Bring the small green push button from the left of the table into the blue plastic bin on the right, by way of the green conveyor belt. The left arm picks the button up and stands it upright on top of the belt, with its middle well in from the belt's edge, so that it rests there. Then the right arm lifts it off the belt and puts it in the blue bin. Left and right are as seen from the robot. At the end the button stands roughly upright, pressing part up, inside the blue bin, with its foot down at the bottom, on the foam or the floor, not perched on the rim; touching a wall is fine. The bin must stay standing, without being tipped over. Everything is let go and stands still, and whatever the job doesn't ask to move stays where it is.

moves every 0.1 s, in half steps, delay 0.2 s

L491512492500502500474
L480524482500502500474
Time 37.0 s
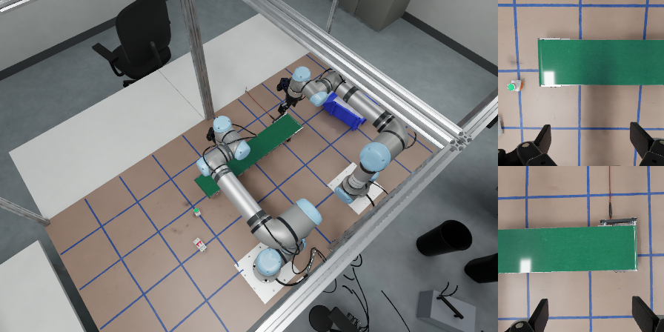C563 R554828503491599509577501564088 L472829425500600500574500567087

L455554462500506500474
L434576442500508500490
L411604422500510500485
L396624408500514500500
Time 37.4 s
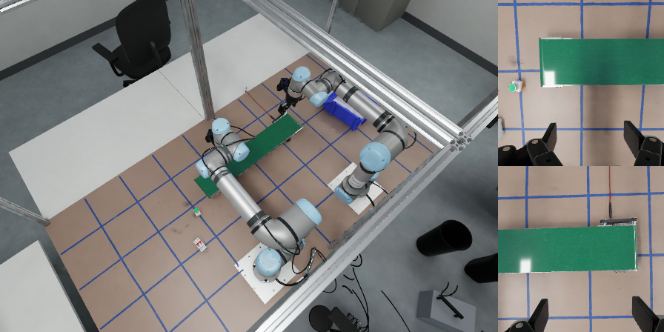C563 R554828503491599509577501564088 L468833422500600499575500566062

L385638398501516502500
L378644393501518502500
L376648390501518502500
L375650388500518500500
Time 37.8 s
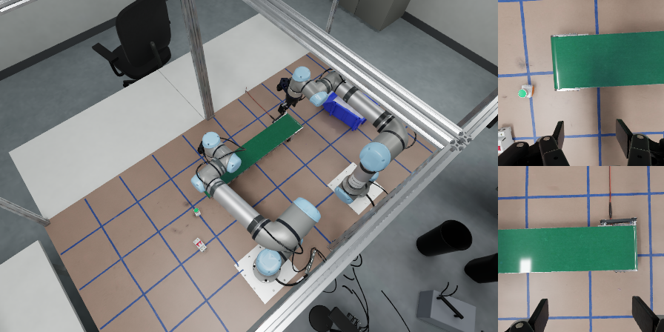C563 R554828503491599509577501564088 L454851410500600499580500560061

L377654389500518500500
L378658390500518500500
L384662396500516500500
L389666400500516500500
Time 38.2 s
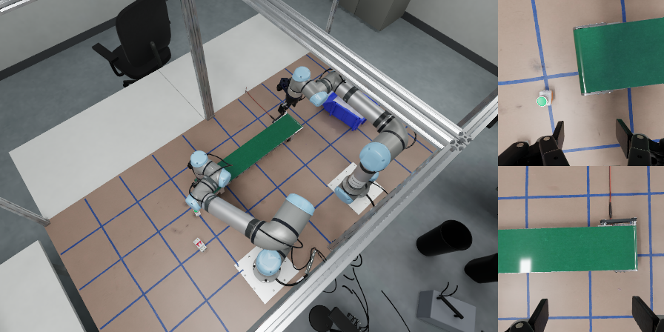C563 R554828503491599509577501564088 L439869397500600499584501554061

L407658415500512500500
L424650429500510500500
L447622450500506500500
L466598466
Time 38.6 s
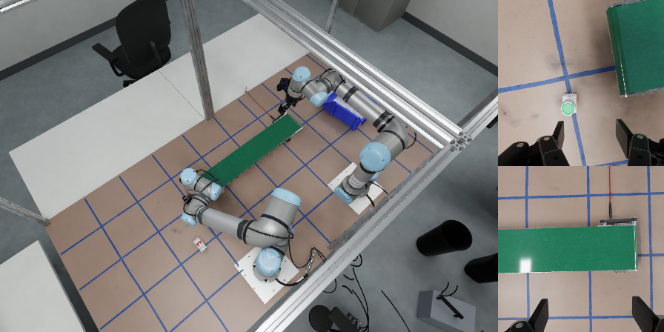C563 R554828503491599509577501564088 L428886387500600499587501550061

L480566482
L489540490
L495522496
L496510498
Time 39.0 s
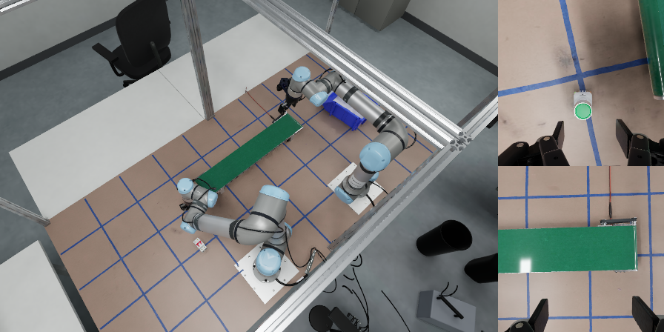C563 R554828503491599509577501564088 L424897383500600499587501549061

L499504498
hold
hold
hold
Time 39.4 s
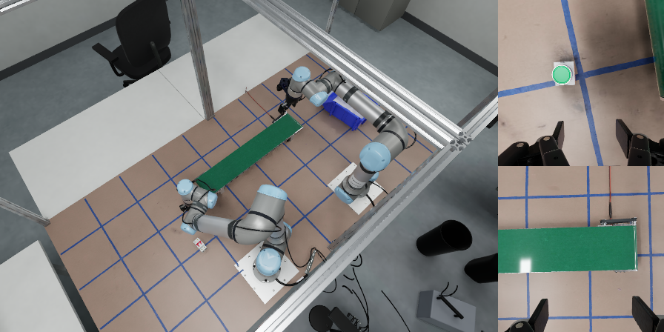C563 R554828503491599509577501564088 L423898383500600499587501549061

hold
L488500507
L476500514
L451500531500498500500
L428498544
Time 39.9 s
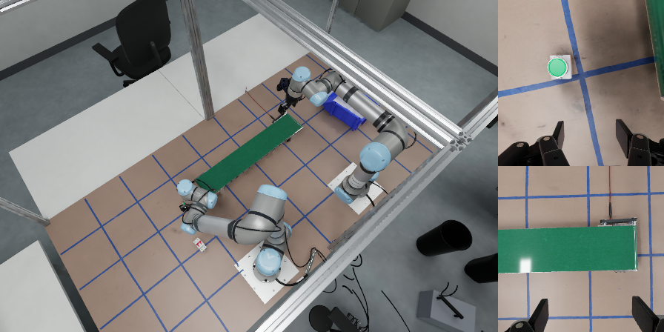C563 R554828503491599509577501564088 L423898383500600499587500549061

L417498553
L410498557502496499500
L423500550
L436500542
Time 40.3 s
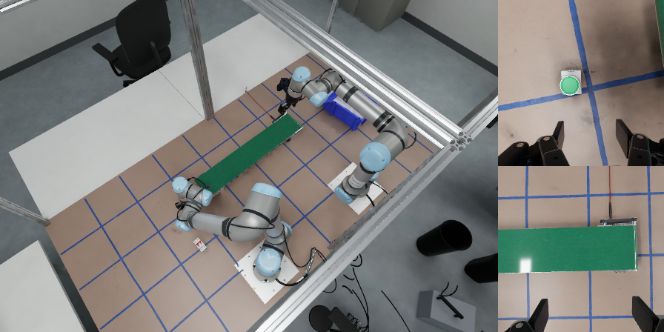C563 R554828503491599509577501564088 L413898389500600500587500550061

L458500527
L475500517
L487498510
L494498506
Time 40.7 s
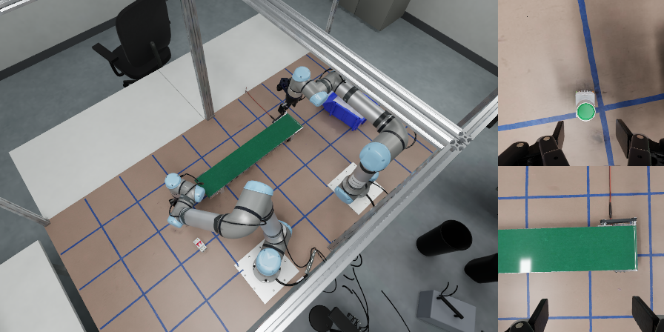C563 R554828503491599509577501564088 L407898392500600500586500550061

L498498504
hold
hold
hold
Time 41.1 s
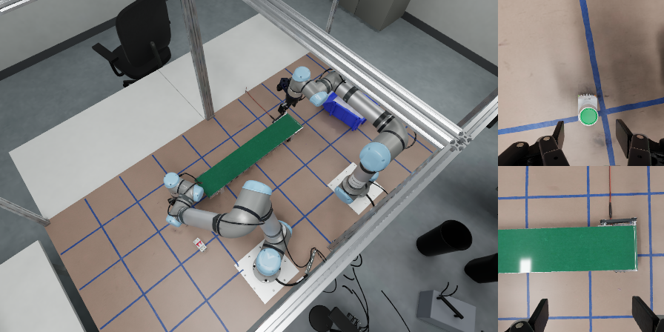C563 R554828503491599509577501564088 L406898393500600500586500551061

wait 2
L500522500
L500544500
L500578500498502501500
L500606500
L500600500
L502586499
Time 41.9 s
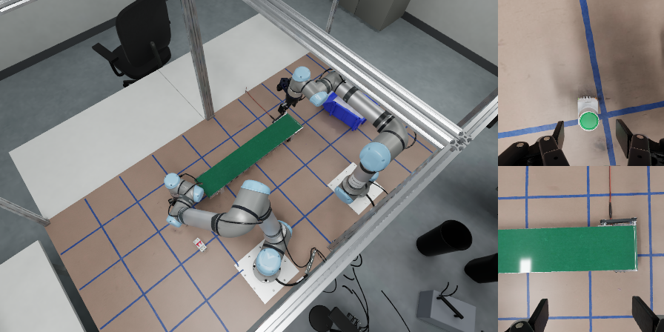C563 R554828503491599509577501564088 L406906393500600500586500550061

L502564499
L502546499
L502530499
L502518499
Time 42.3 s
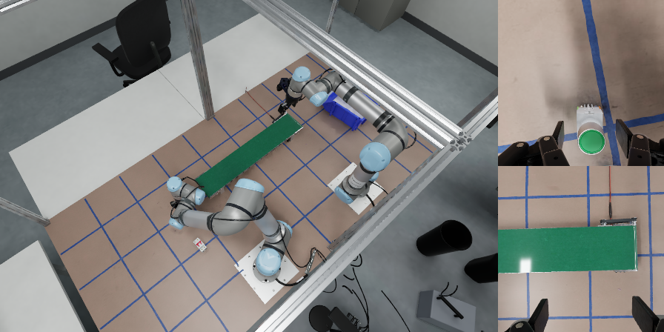C563 R554828503491599509577501564088 L406914393500600500587500550061

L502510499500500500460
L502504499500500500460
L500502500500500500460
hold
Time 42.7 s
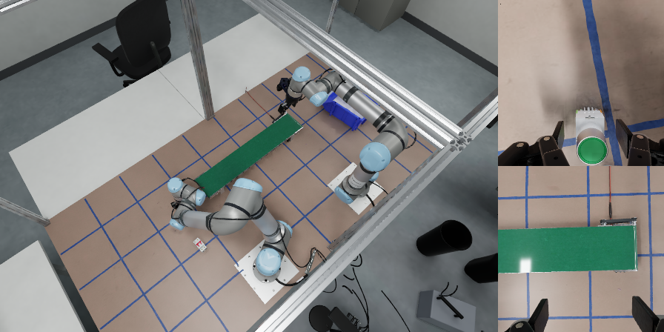C563 R554828503491599509577501564088 L407916393500600500587500550056

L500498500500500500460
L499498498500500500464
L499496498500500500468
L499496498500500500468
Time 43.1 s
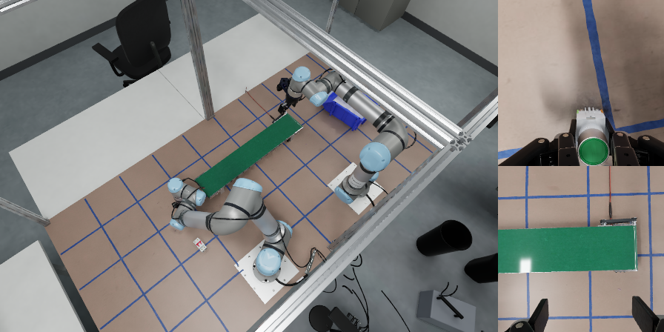C563 R554828503491599509577501564088 L407916393500600500587500550032

L499496498500500500468
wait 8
L501482502
L501462502
L506424506
L509390508
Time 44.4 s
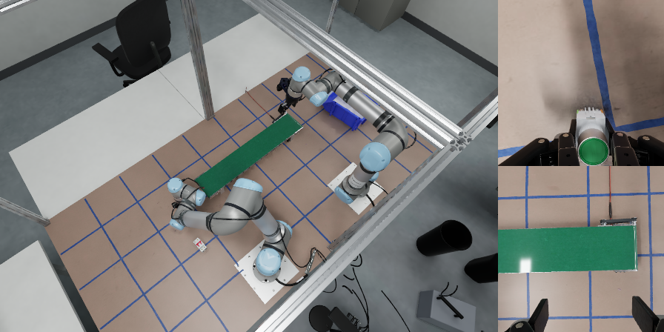C563 R554828503491599509577501564088 L406914393500600500587500550032

L528372525
L546362540
L574374563500498500490
L595388584500496500490
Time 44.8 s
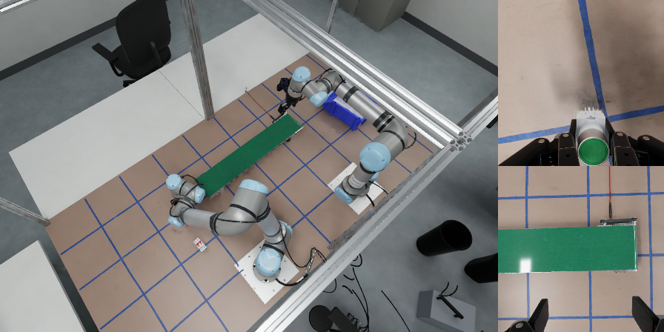C563 R554828503491599509577501564088 L408902395500600500587500550032

L622414607500492500490
L641436624500492500490
L658456637500490500490
L668472645500490500490
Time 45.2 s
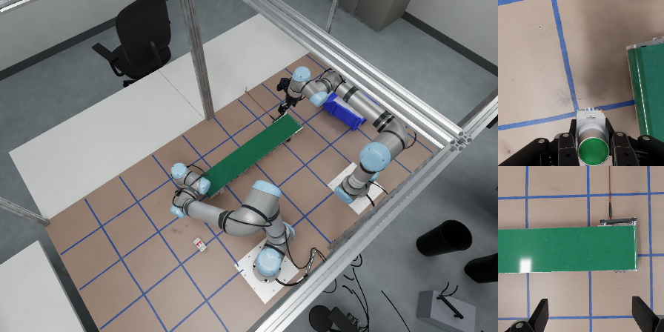C563 R554828503491599509577501564088 L420889405500600500586500552032

L675482650500488500490
L677488654500488500490
L680490654500488500490
L680494654500488500490
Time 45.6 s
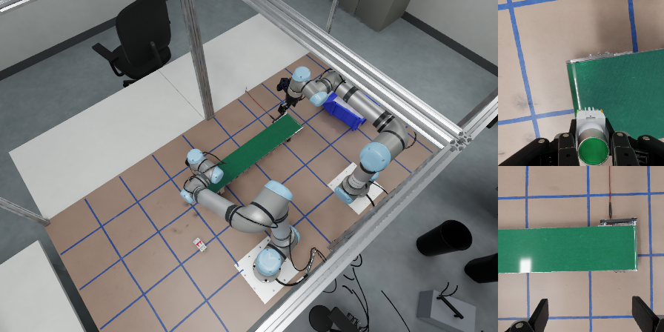C563 R554828503491599509577501564088 L439885423500600500583500555032

L680496654500488500490
L680496654500488500490
L680498654500488500490
L682498653500490500490
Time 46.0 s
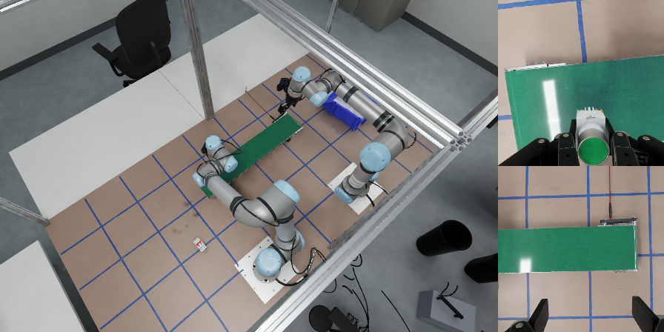C563 R554828503491599509577501564088 L460884441499600500580500560032

L681508652500490500490
L678516651500492500490
L659536634
L641556619
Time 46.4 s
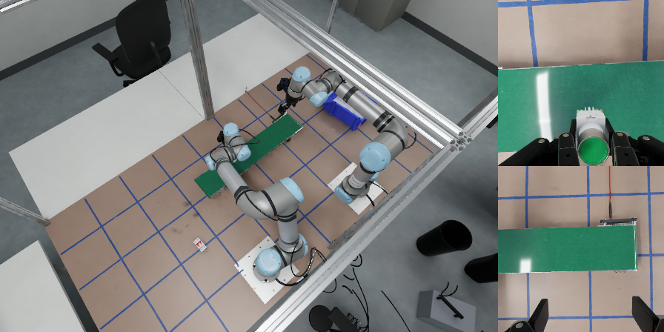C563 R554828503491599509577501564088 L484884462499600500577500563032

L603570586
L571578558
L542570533
L524560518
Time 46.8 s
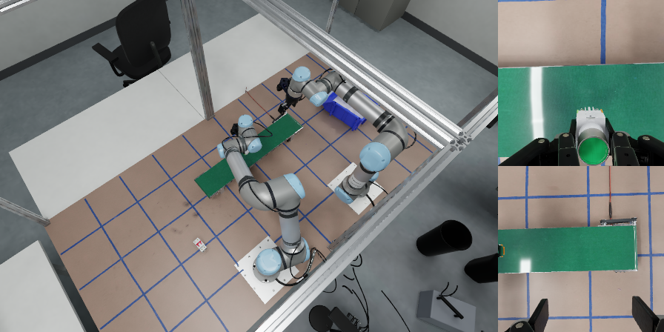C563 R554828503491599509577501564088 L497890473499600500577500564032

L514542508
L508530502
L504520500
L504512500
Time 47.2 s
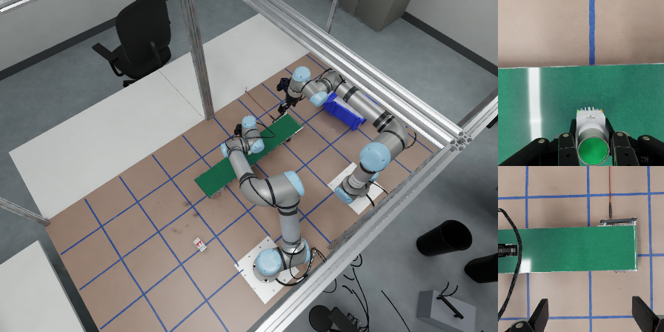C563 R554828503491599509577501564088 L499896475499600500577500564032

L503510498
L503506498
L502504499
hold
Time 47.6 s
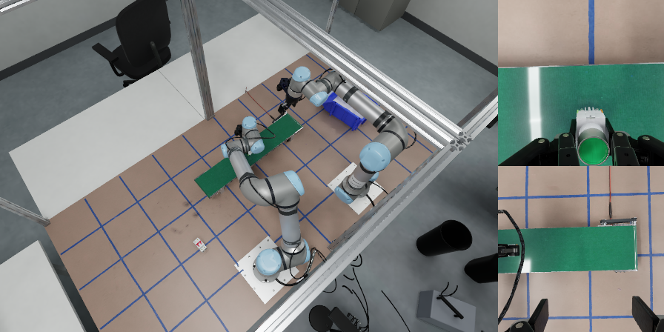C563 R554828503491599509577501564088 L500897475499600500577500564032

hold
hold
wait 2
L500498500500500500530
L500500500500500500530
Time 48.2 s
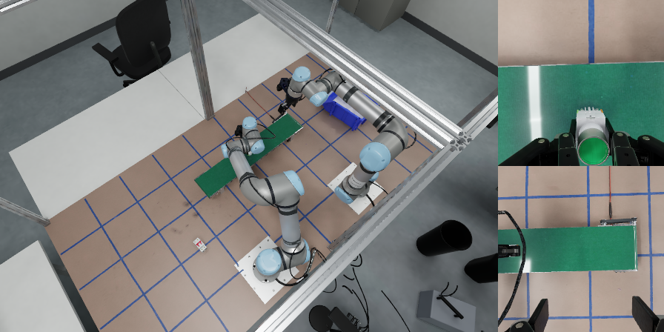C563 R554828503491599509577501564088 L500898475499600500577501564032

L500500500500500500530
L500500500500500500530
L500482500500500500528
L500464500500500500512
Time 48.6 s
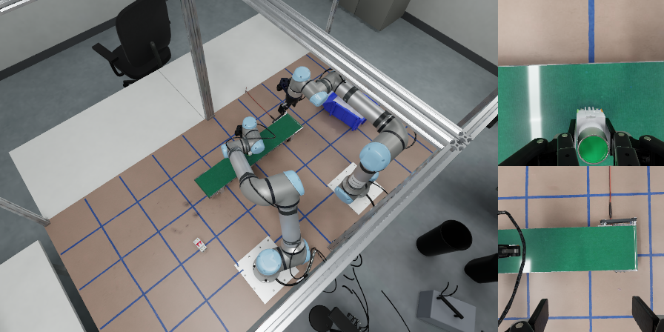C563 R554828503491599509577501564088 L500898475499600500577501564050

L498424501
L497388499
L483366482
L468354465
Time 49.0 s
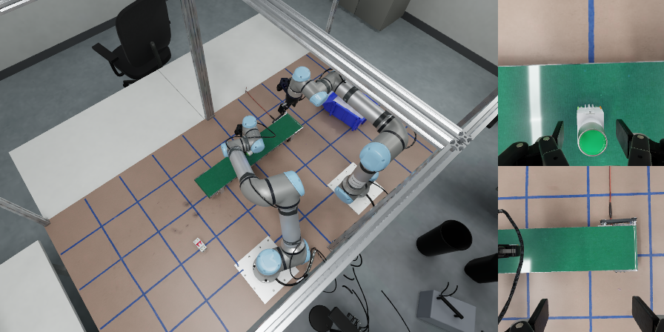C563 R554828503491599509577501564088 L500891475499600500577501564062

R487510494500500500475 L438362430
R474520487499500498475 L413372402
R441544470496500498475 L390392374
R414566455 L374412356
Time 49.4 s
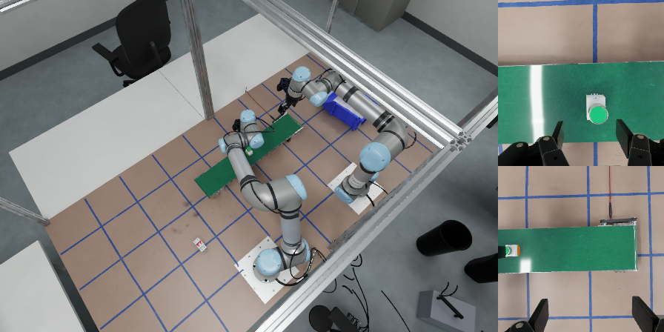C563 R553828502491599509577501564088 L495876470499600500577501564062

R382590441494500494482 L364426343
R361604428494500494500 L360436336
R348616422493500492500 L360442336
R339622418492500491500 L360444336
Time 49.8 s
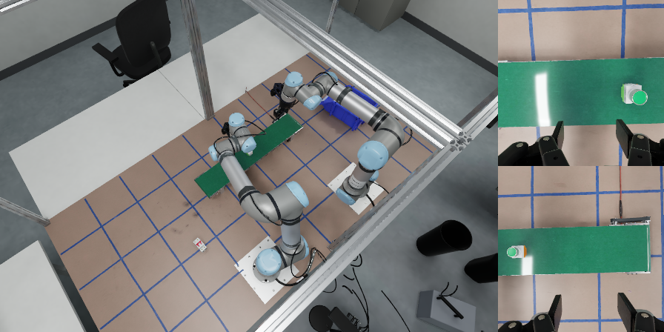C563 R543837497493600506577501563063 L480865453499600500577501564062

R338628416491500492500 L373450349
R337632415491500492500 L386456363
R343640418492500493500 L410466393
R348644422493500492500 L431474417
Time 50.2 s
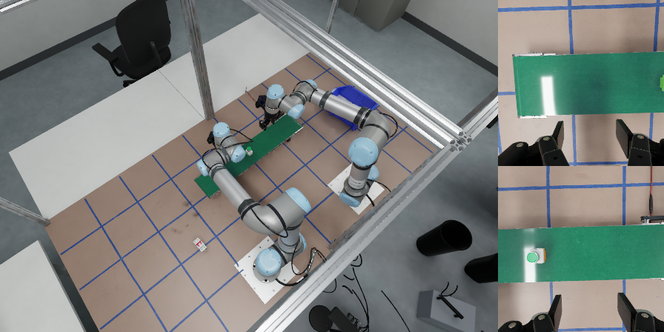C563 R521853486497600502577501563063 L462858433499600500577501564062

R371642434494500494500 L456482445
R393636444495500496500 L474490467
R426614460 L487494482
R450594474 L494498490
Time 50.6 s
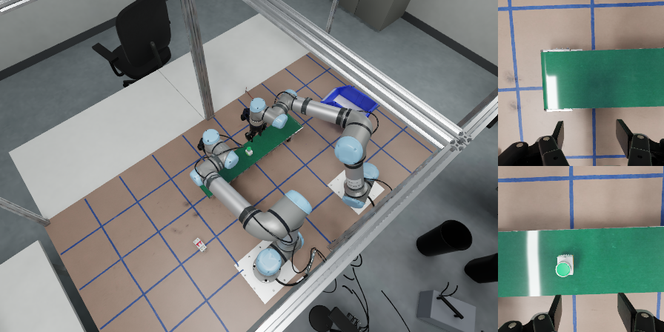C563 R507868479499600500577500563063 L455855425499600500577501564062

R469562483 L497500495
R483538491
R492522493
R497512495
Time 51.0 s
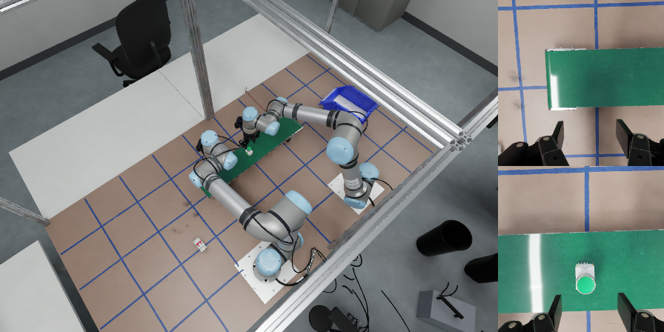C563 R501878476500600499577501563063 L454855424499600500577501564062

R498508497
R499504498
hold
hold
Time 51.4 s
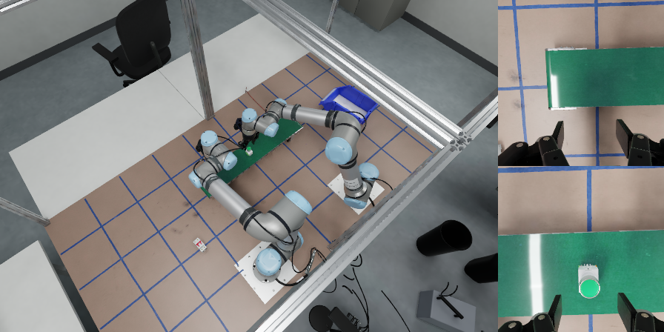C563 R500880475500600499577501563063 L454855424499600500577500564062

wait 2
R501520502
R502542503500502500500
R501576506500504500500
R501604506500506500500
R501598506
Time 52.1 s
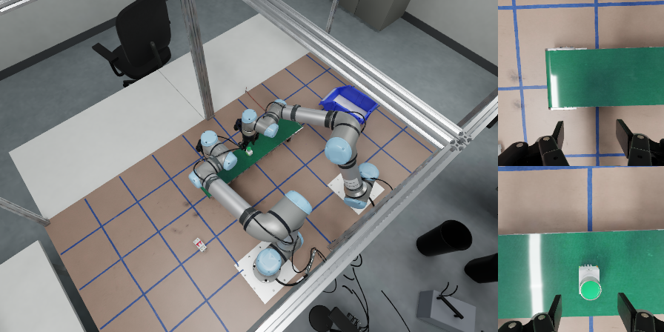C563 R500883475500600499577501563063 L454855424499600500577500564062

R501584506
R502562503
R502544503
R502528503
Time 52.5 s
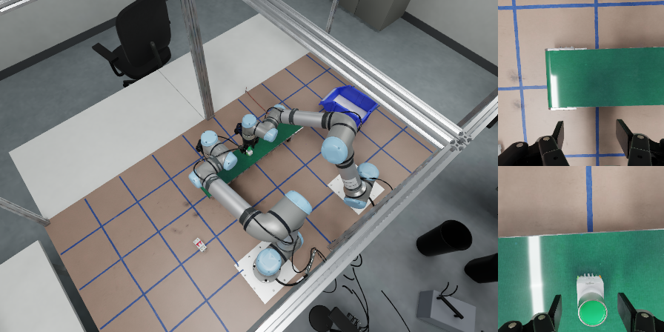C563 R500895476500600499579501562063 L455855424499600500577500564062

R501516502
R501508502500502500460
R501502502500502500460
R501500502500500500460
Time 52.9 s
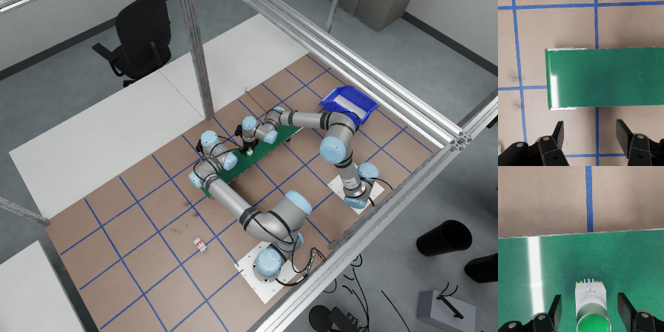C563 R500897476500600499579501561063 L455855424499600500577500564062

hold
R501500502500500500460
R499500503500500500460
R499500503500500500469
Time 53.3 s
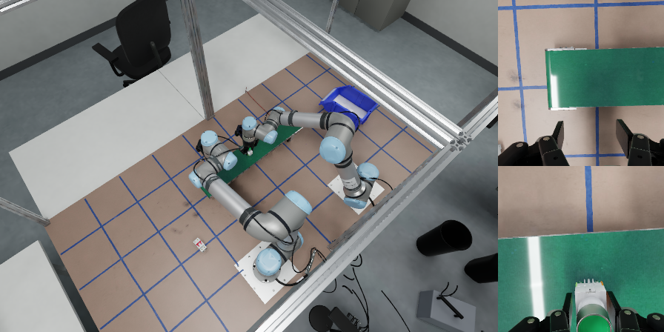C563 R500897476500600499579501561032 L454855424499600500577500564062

R501500502500500500469
R500500500500500500469
hold
R500480500
R500462500
R511426507
R522394515
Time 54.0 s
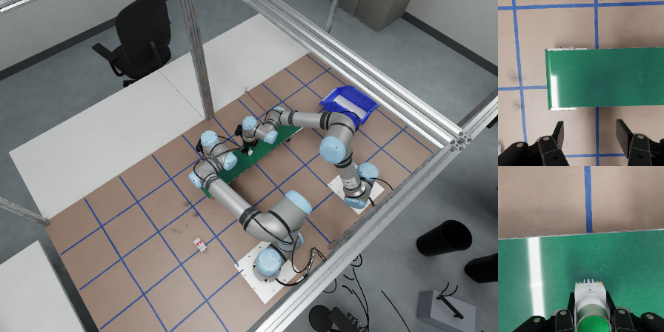C563 R501897476500600499579500561032 L454855424499600500577501564062

R556384532500504500490
R583384547500508500490
R623400567500518500490
R653418584500524500490
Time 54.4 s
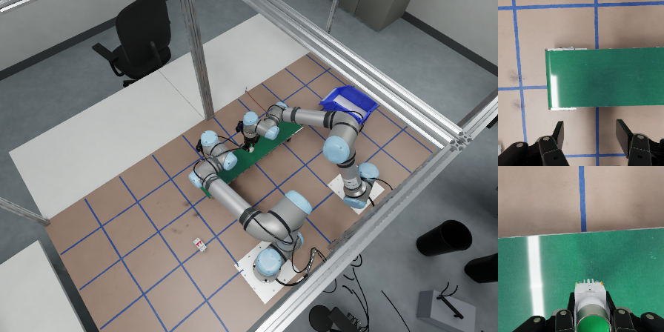C563 R504885479500600499580501561032 L454855424499600500577501564062

R676440596500534500490
R693458605500540500490
R700472608500548500490
R705480610501554502490
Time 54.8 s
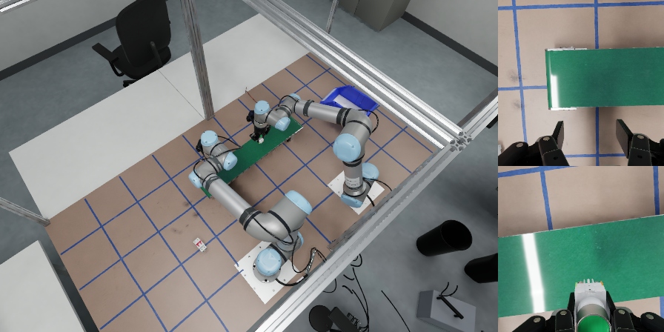C563 R523876489500600499586500552032 L454855424499600500577501564062

R706484611501560502490
R707486613501564502490
R707488613500568500490
R707488613500570500490
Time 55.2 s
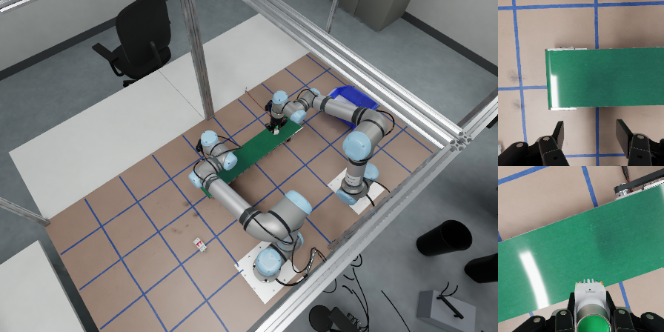C563 R550874505500600499596501528032 L454855424499600500577501564062

R707488613502574499490
R706488611502574499490
R708488610502576499490
R709488612500574500490
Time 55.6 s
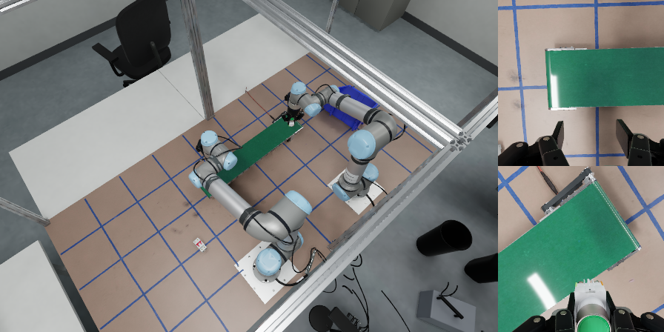C563 R572873517500600499600500502032 L454855424499600500577501564062

R709488612500574500490
R709488612500572500490
R709488612500568500490
R709488612500564500490
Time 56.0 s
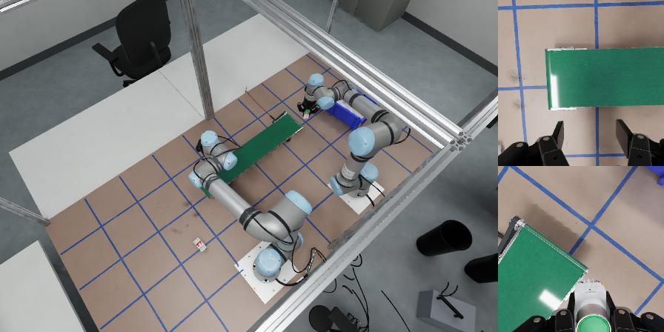C563 R597871531500600499596500471032 L454855424499600500577501564062

R709488612500558500490
R708488615501554502490
R708488615500546500490
R708488615500540500490
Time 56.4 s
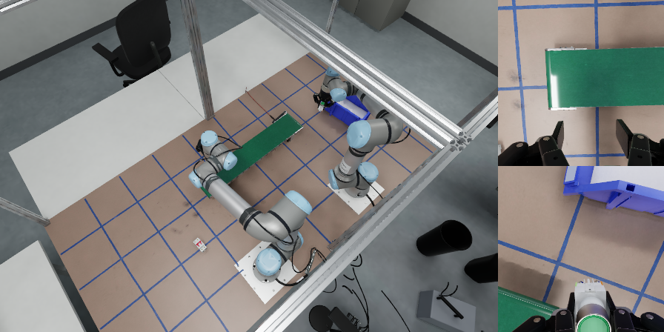C563 R621870545500600499585500447032 L454855424499600500577501564062

R707492613500532500490
R706494611500524500490
R687506602500516500490
R669518591500508500490
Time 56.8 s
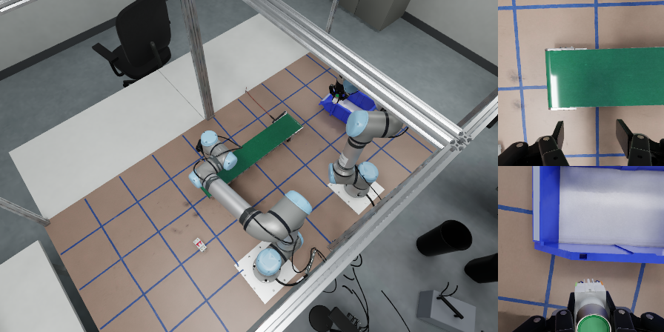C563 R649869561499600499575500434032 L454855424499600500577501564062

R626530570
R591538549
R555530531
R531520517
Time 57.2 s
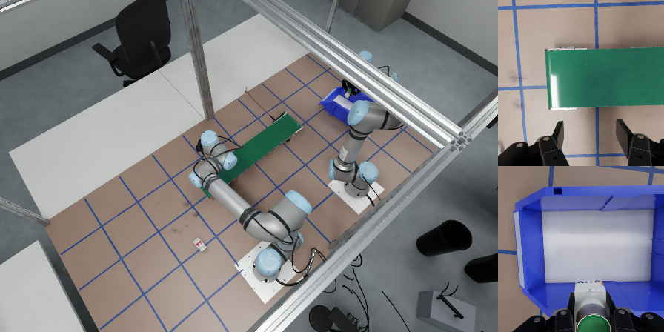C563 R666872570499600499573500432032 L454855424499600500577501564062

R515512510
R507504505
R502502503
hold
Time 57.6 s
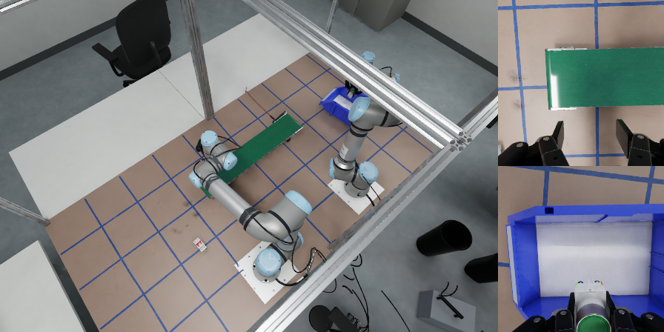C563 R669874571499600499573500432032 L454855424499600500577501564062

hold
R497496499
R497498499
R497498499
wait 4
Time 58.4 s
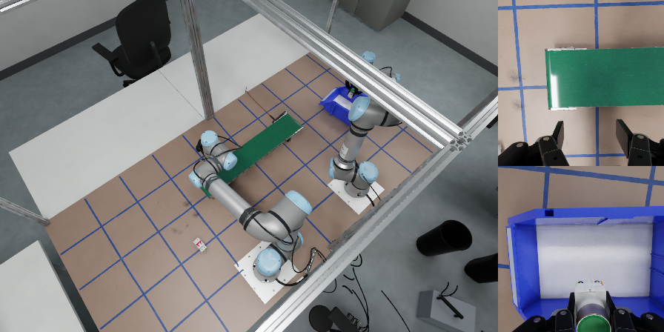C563 R669875572499600499573500432032 L454855424499600500577501564062

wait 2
R500522500
R500546500
R500598500
R502646499
R501672497
R501684497
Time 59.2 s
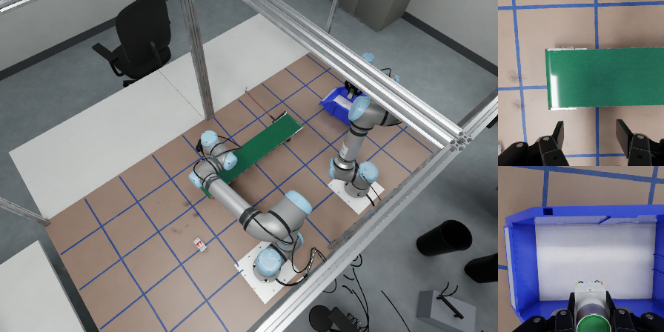C563 R669883572499600500573500432032 L454855424499600500577501564062

R501656497
R501628497
R498592497
R499568498
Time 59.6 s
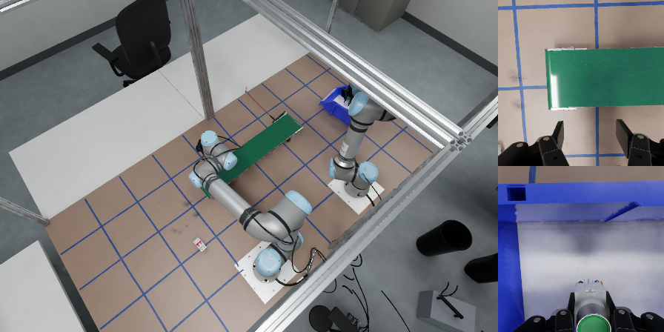C563 R669901572499600500573500432032 L454855424499600500577501564062

R499544498
R499528498
R501518497
R501512497
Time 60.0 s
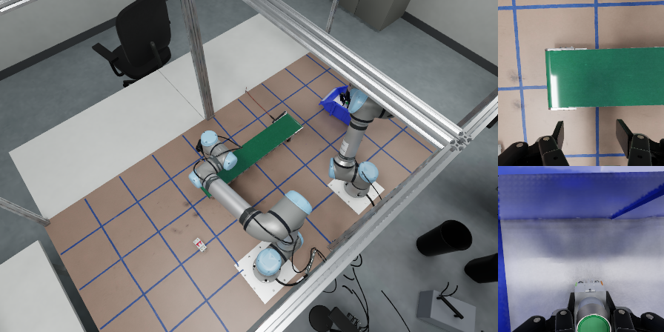C563 R669908572499600500573500432032 L454855424499600500577501564062

R501508497
R499504498
hold
hold
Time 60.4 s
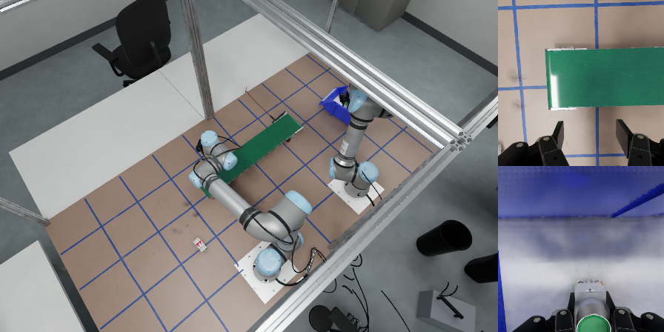C563 R669909571499600499573500432032 L454855424499600500577501564062

hold
hold
R500496500500500500531
R500496500500500500531
R500496500502500499531
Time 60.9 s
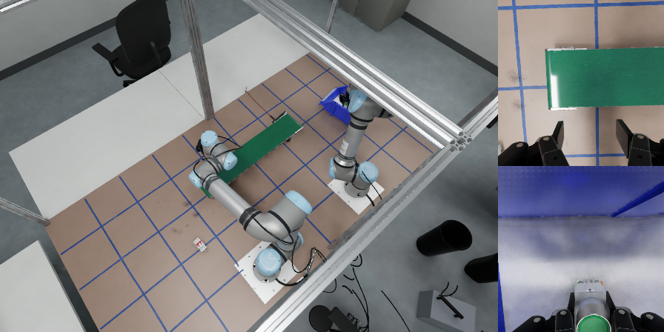C563 R669909571499600499573500432032 L454855424499600500577501564062

R501496502502500499531
R501480502502500499530
R501466502500500500515
R500432500
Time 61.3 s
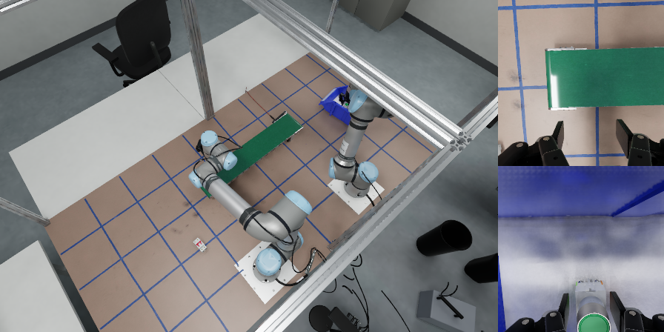C563 R669909571500600500573500432062 L454855424499600500577501564062

R500398500
R500364500
R500340500
R500340500
